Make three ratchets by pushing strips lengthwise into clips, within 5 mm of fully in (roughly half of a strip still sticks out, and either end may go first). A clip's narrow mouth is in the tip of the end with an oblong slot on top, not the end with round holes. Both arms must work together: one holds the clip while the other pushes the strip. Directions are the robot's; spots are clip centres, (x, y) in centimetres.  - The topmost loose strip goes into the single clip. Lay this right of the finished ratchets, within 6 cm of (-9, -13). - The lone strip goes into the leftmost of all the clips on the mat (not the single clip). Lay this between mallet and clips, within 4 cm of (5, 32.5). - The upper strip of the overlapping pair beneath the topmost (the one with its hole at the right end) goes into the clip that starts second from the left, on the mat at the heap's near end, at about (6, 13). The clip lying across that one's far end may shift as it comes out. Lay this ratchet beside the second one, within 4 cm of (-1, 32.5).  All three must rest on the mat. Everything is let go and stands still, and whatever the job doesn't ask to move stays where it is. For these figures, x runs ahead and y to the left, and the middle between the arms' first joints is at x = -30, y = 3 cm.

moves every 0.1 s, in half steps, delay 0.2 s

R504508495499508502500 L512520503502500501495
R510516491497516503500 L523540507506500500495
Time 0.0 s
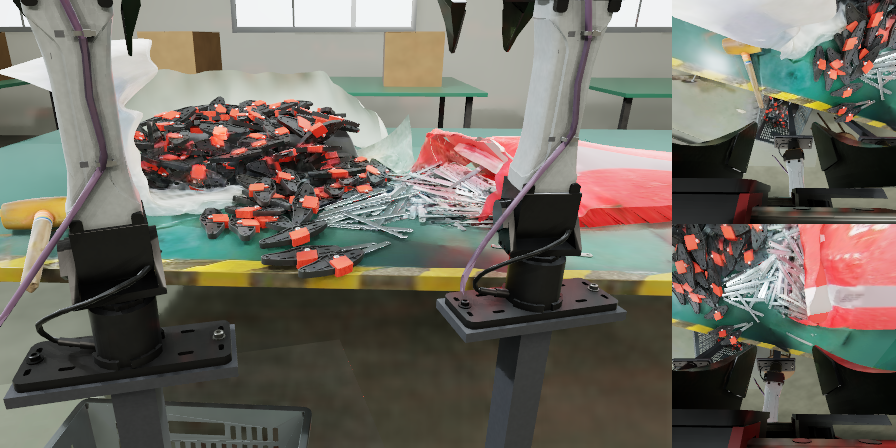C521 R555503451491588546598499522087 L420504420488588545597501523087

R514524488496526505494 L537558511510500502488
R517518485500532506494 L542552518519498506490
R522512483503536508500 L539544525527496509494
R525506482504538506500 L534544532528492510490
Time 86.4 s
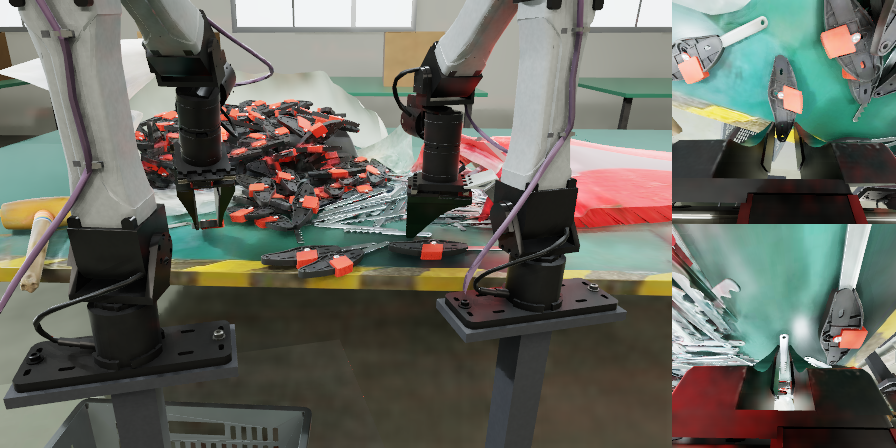C521 R534578439501600499483499401012 L450567427488593535595501531029

R502500486
R502500486
R503500488
R503500488
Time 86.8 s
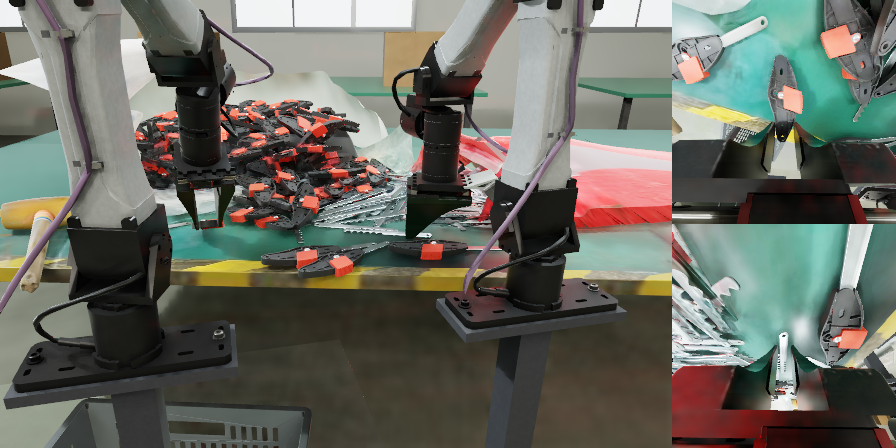C521 R533578439501600499484499401020 L450567427488593535595501531029

R501500492
R501500492
R502500494
R502500494
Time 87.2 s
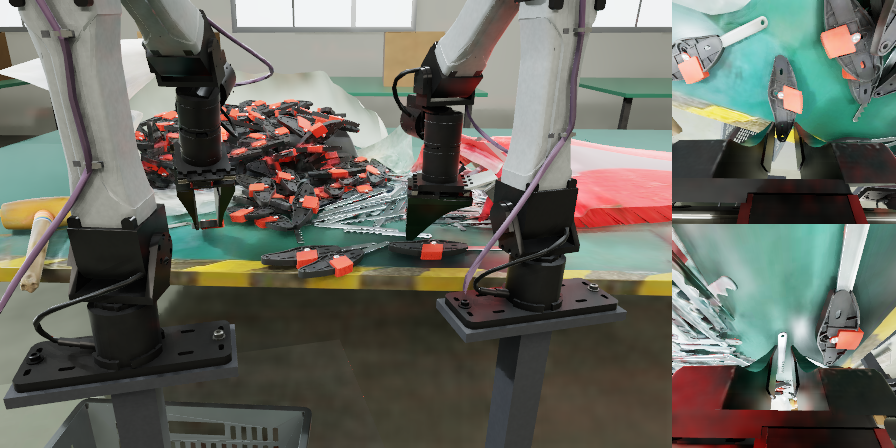C521 R533578438501600499486499401020 L450567427488593535595501531029

R502500494
R502500494
R502500496
R502502496
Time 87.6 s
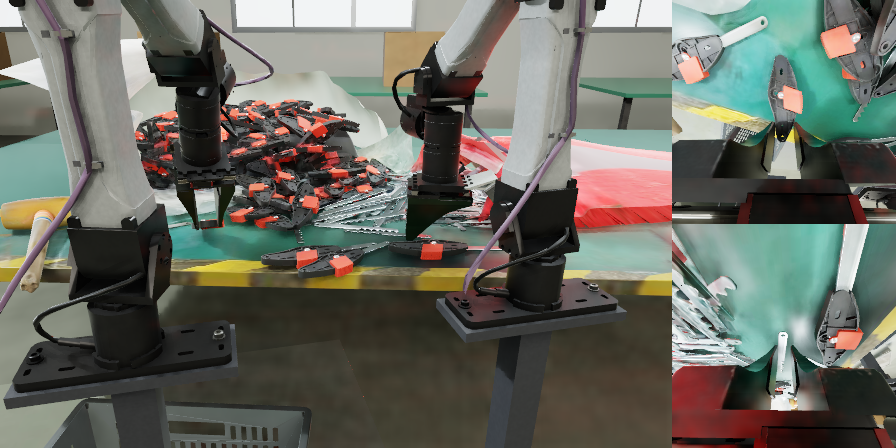C521 R533578438500600499486499401020 L450567427488593535595501531029

R502500496
R502500496
R502500496
R502500496
R502500496
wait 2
R502500496498500499480
R502500496498500499480
R501502498500500500487
R498500504502500501488
R498500504502500501488
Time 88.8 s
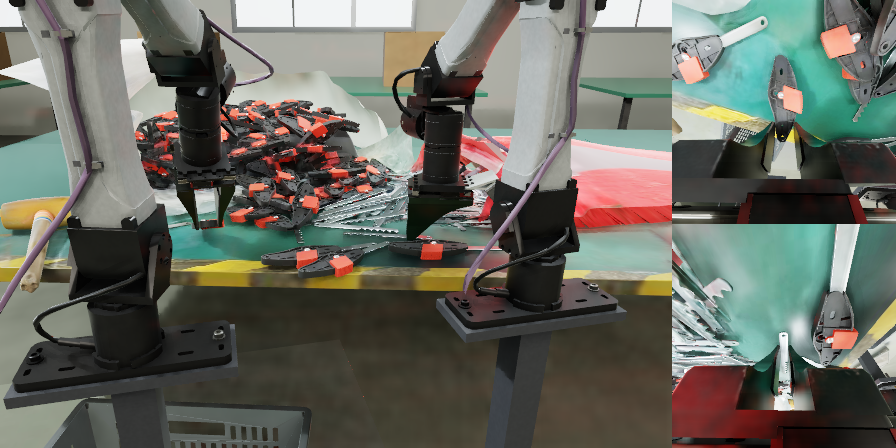C521 R534578437501600498486498401012 L450567427488593535595501531029

R498500504
R498480504 L502478490
R498458504 L507456479
R497438507502496501490 L509444473503502499490
R491424522507494503490 L512432470503506499490
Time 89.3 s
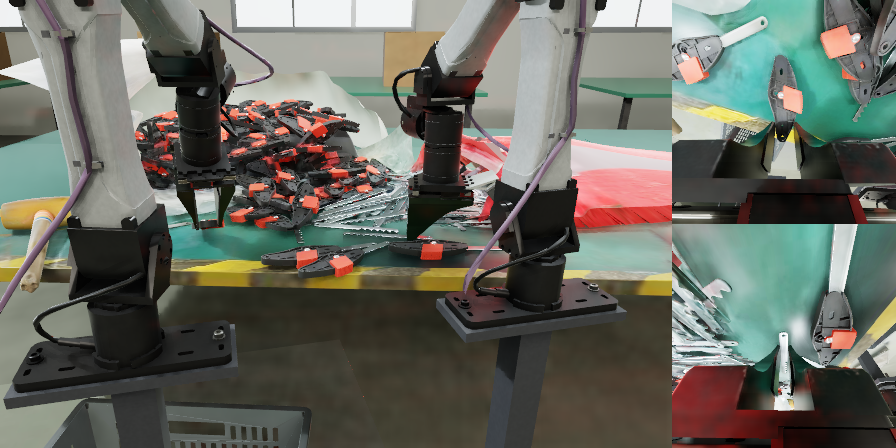C521 R534578436501600496486496401012 L450567427488593535595501531029

R480428537510480506490 L518434477508520497490
R475440539507468509490 L522444483510532496490
R470454541504456510490 L525458487513546495490
R466466544504450510490 L528468486513554495490
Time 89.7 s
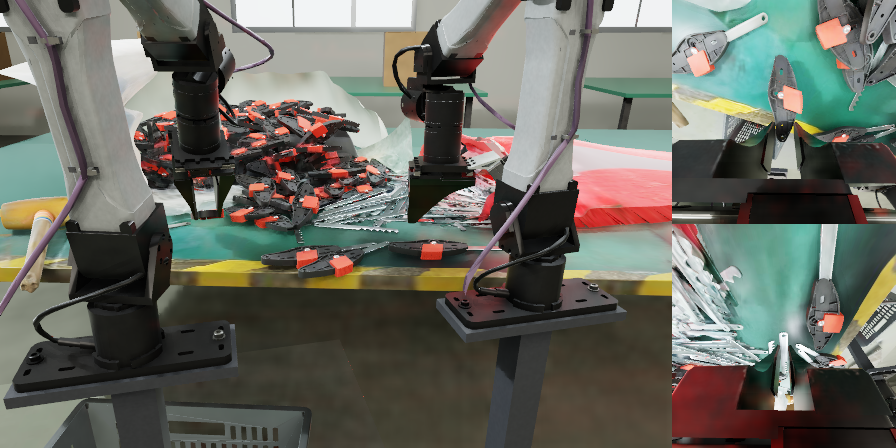C521 R533569437501600496491496401012 L451562424489592537596500528029

R465476542502446512490 L530482485512560496490
R463478541502444512490 L530486491517562496490
R462476545502444512490 L530486502521562496490
R462476545503444514490 L529482508525562493490
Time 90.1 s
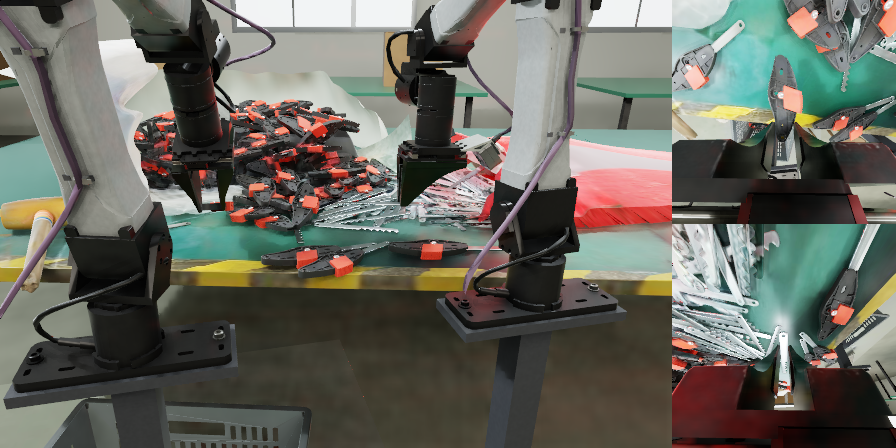C521 R530564442498600496513497401012 L454559421501591542600496505029

R461484536502452512490 L530480512525562493490
R461490527498458510490 L530480512527562492490
R458502513495470507490 L528480512527562492490
R456510506494482504490 L528480510527562492490
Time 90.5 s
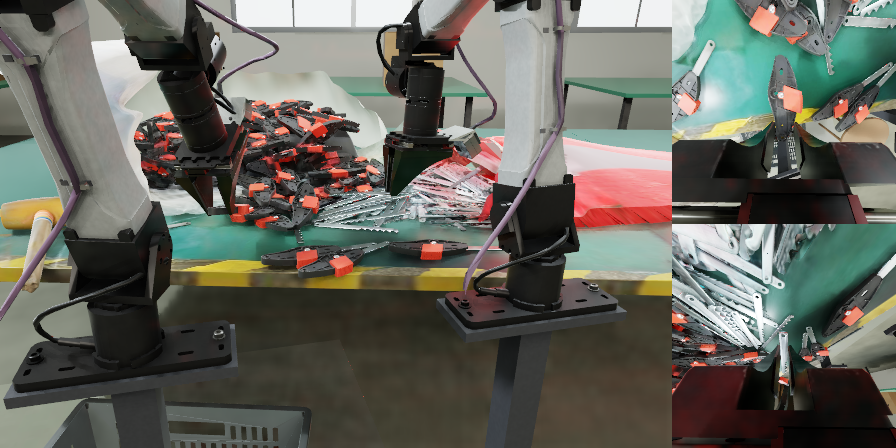C521 R525562447494600495537497407012 L458560420516588544597494477029

R468510504497492503490 L528478512528562490490
R478504510 L530478511528562490490
R488498519 L529480508528564490490
R490498520 L532480507528564490490
